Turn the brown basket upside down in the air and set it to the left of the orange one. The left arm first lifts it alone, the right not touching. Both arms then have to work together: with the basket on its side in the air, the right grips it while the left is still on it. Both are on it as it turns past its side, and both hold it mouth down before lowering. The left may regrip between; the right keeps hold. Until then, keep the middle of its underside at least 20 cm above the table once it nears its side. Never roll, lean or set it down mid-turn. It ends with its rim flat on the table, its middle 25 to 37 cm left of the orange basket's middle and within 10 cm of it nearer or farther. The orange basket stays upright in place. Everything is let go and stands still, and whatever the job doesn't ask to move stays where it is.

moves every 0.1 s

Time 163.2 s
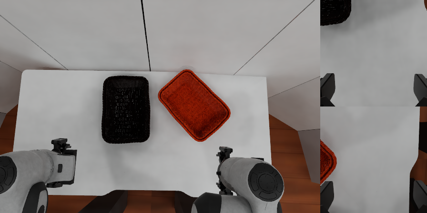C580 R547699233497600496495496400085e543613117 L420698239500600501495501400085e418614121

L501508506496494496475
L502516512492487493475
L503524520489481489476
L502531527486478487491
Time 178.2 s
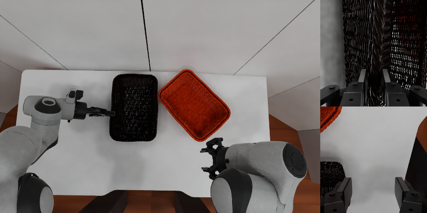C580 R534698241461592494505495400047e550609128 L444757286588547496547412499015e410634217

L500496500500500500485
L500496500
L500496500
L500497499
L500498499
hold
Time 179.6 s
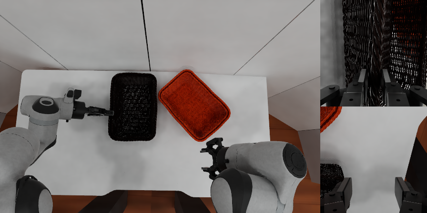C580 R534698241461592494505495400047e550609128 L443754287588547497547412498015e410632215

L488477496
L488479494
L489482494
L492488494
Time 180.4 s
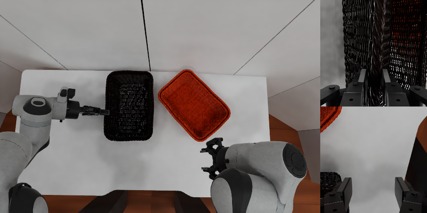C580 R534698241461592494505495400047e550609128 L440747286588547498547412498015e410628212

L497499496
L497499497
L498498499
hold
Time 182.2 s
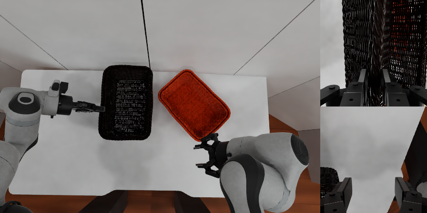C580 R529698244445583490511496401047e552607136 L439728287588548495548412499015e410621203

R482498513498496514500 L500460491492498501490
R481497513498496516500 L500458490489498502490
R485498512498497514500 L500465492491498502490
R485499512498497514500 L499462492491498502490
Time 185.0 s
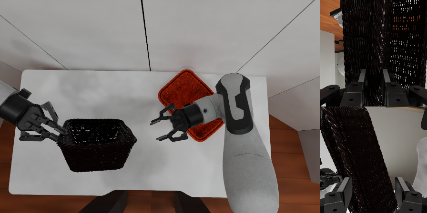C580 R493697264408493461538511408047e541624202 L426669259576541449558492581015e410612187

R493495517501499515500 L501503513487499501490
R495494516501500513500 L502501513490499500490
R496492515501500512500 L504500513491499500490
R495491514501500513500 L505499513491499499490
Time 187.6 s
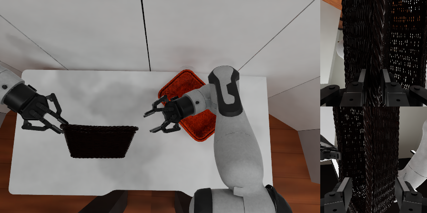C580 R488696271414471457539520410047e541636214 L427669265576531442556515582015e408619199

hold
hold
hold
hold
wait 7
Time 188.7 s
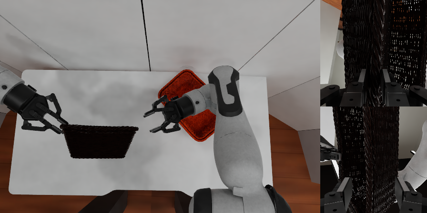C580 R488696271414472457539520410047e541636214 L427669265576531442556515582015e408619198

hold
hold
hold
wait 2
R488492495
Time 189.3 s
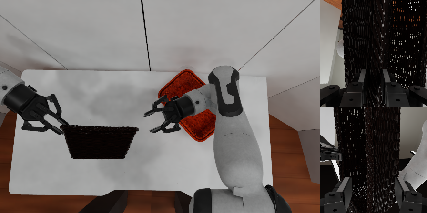C580 R488696271414472457539520410047e541635214 L427669264576530442556515581015e408618198

R475485490
R476486490
R468484487
R463484487
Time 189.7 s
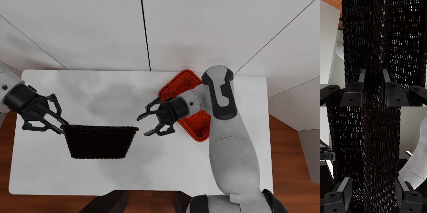C580 R483693268416473454541522412047e539633212 L427669265576531443556515582015e408618198

R465486488498503499500
R468488489498503499500
R478492493497503499495
R486494498497504500495
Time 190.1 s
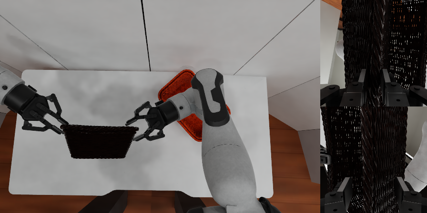C580 R473689263416474453542523412044e536629207 L427670265576531443556515582015e408618198

R492497501496504500488
R495499503496504500492
R495499504497503500460
R495499505497503499466
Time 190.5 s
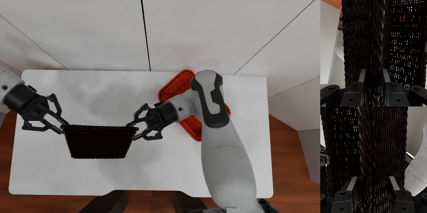C580 R473689263416473454541522412025e536628206 L427670265576531442556515582015e408618198

R495499505497503499469
R495498505497503500481
R496498505497503500482
R496498506497503500482
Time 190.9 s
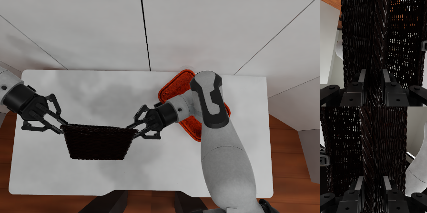C580 R472689263415473454541522411019e536628206 L427670265576531443555515582015e408618198

R497497506498503500490
R498497506498502500490 L502500499
R499497506 L502500499
R499497507 L502500499
R500497507491500498490 L502503501492498499490
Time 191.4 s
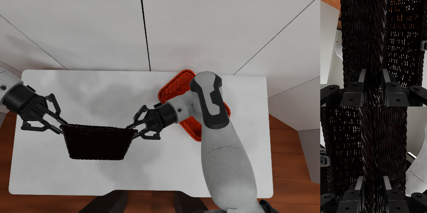C580 R472689262415473455541520411019e537627206 L427670265576531443555516582015e407619198

R500497507483498496490 L502507502485496497490
R501497508477496495490 L501510503478494494490
R502497508474496495490 L501514505474492491490
R503499509473495495490 L501516505471492490490
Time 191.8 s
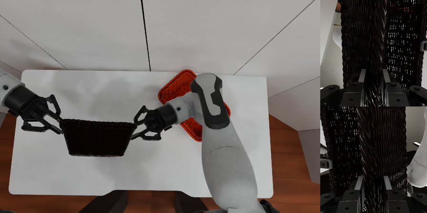C580 R472689262415470456546499411019e537627206 L426672265581519444550528582015e406621201

R503500509473495495490 L502517505471492490490
R503502509473495496490 L503516504471492491490
R502503509473495497490 L504514503471492492490
R502504509473494497490 L504514502471491493490
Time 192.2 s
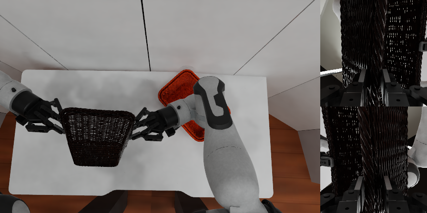C580 R473689262415466461549472418019e538628206 L425676266586498449546546576015e403625206

R501505508473494497490 L504514501472491493490
R501506508473493497490 L504514499472491493490
R501507507473493496490 L504514498472491492490
R501507507473493496490 L505514497472491492490
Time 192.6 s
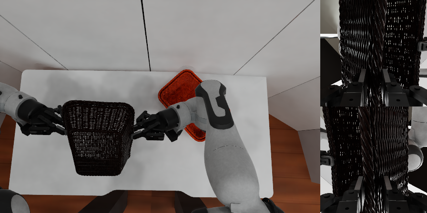C580 R474689262415461465552448432019e539628207 L425681265589480460543562566015e401627208

R501508506474494496490 L505514497472491492490
R500509506474494496490 L505513496472492493490
R500510504474493496490 L506513495472492493490
R500510503474493495490 L506512494473492493490
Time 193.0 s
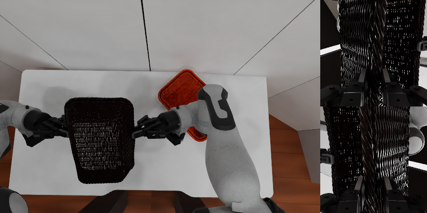C580 R475690262415457471552430452019e539628207 L426685263590466475543575550015e400627208

R500511503474493495490 L506512493473491493490
R500510502474493495490 L507512492473491494490
R500510501474493494490 L507510491473491494490
R500510500475493494490 L507508491474492495490
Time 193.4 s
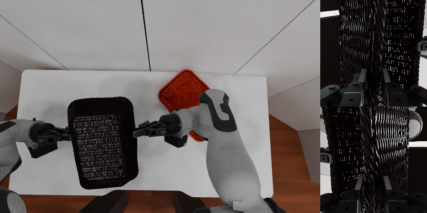C580 R476691262414454477551417476019e540628207 L426690259589455492545583532015e399627207

R500509499478494494490 L507505492477492496490
R499507499482495495490 L507502493480493497490
R498505499489497496490 L505499497487495499490
R498504499490497496490 L505497498488496499490
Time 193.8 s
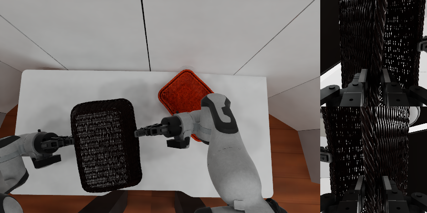C580 R477693262414453482549413495019e540628207 L428692256587451506547586519015e399625205

R497504499490497495490 L504497498488496499490
R497504498489496495490 L504498498487496498490
R497505497488496495490 L504499497487496498490
R497505497492497496490 L504498498490497499490
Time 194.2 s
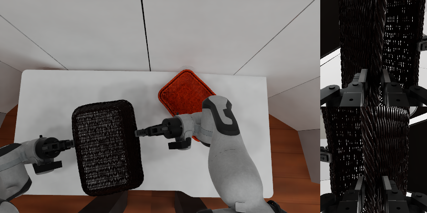C580 R477693262413453484546412506019e541627206 L428693254586450514549587511015e399623203

R496504498496498497490 L503497501494498500490
R496504499499499497490 L502496503497499501490
R495503500 L502496505
R495504500 L502496505
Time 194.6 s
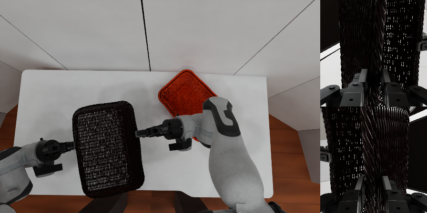C580 R477693261413453485546412509019e541627206 L428693254585451516549587509015e400622201

R495504500 L502496505
R495504499 L502497505
R496505498 L502497504
R496505497 L502497502
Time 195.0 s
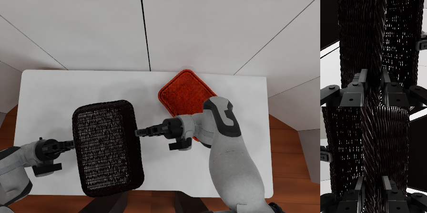C580 R477692262413454486545411509019e541627205 L428693255586452517548587508015e400622201

R496506497 L502498502
R495506497 L502499502
R495506496 L502499501
R495506496 L501499501
R495506496
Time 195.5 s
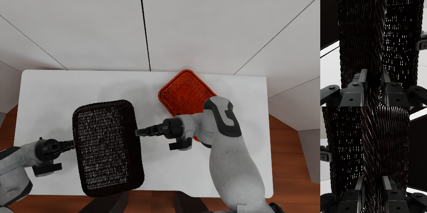C580 R478692262413454486545411509019e541626205 L428693255586452517548588508015e400622200

R495507496501498498529 L501499501
R495507496501498498529 L501499501
R499508497501498498529 L502499501
R504506496501498500519
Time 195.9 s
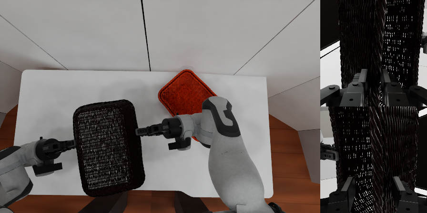C580 R476694263411456486543410509041e541626205 L429692255586452517547588508015e400621200

R519509498501498501507
R532514501 L496501500
R543511503501498501500 L497506514
R552507506501498502500 L498510529499499500490
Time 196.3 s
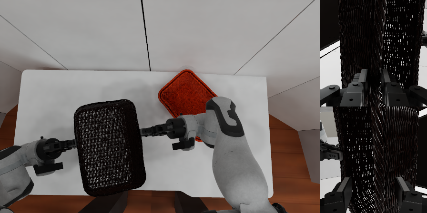C580 R481696263410458487541409509047e543627205 L430692256586452518547588508015e401621200

R556501508502498503500 L500515542
R544499506502497504500 L500515535
R541493506501496504500 L500522537500503502490
R540489505501495504500 L499528540500503504490
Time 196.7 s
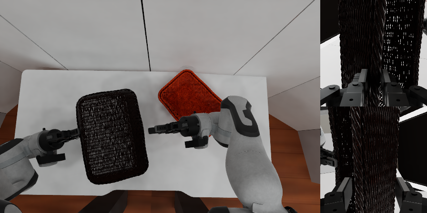C580 R493694265410458489541409508047e547627205 L431694265587454520545589508015e402623203

R543484504501494504500 L498532546500503505490
R537488503501495503500 L497526536500503503490
R539485503501495503500 L498530535500504505490
R541482502501495503500 L499535535499504506490
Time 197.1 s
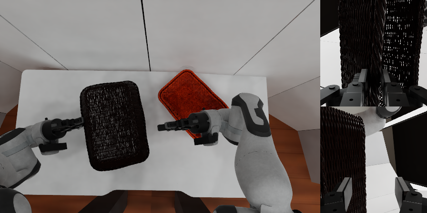C580 R501690268411457488542410508047e550627205 L432700275589459520540591506015e402627209

R544478501501495503500 L499540539499504509490
R536482499501496502500 L498532531500504506490
R527488497501496501500 L498536528500504507490
R517493494501496501500 L498542526499504508490
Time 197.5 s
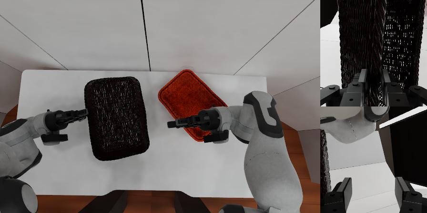C580 R508686270411456488543410508047e553626205 L433707282592467519533594504015e402631213

R511496492501495502500 L498549527498504511490
R509497492501495502500 L498540521499504508490
R509497492501495502500 L498543517499505508490e502530525
R509498495501496501500 L498547514499505508490
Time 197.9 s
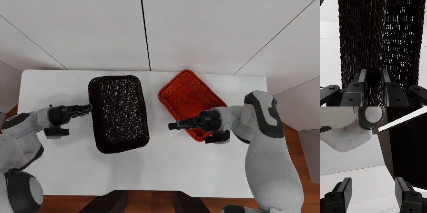C580 R509685268411456486543410509047e553626204 L433718289596477519523597501015e403636217

R508500498 L498554514499506510490
R505502500 L497545510500505508490
R502503501 L497547507500505506490
R500504502 L496550504501505506490
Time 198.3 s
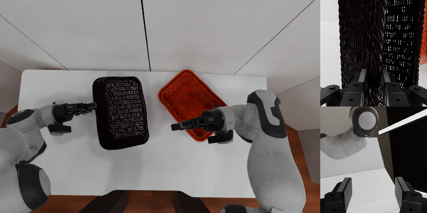C580 R511684268412456484543410509047e553626204 L434729292597485519515599498015e404641222

R499504502 L495553503501505506490
R499503501 L495555501502505505490
R498502501 L496555500503505503490
L497550499503505502490
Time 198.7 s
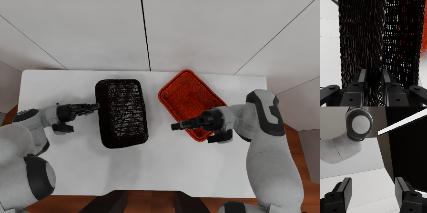C580 R511685268412456484543410510047e553627206 L433741293598490519511599496015e404648226

L497545498503505501490
R499498500 L498537499504505500490
L498530499504504500490
L496525499504504506514
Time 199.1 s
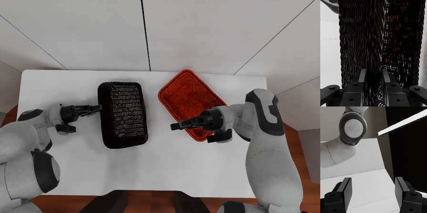C580 R511685268412456483543410510047e553628206 L433749293598491517510599495015e404654229

L495522499503504511513
L495522499502505517527
L496523497501505521520
L499521494500506522527
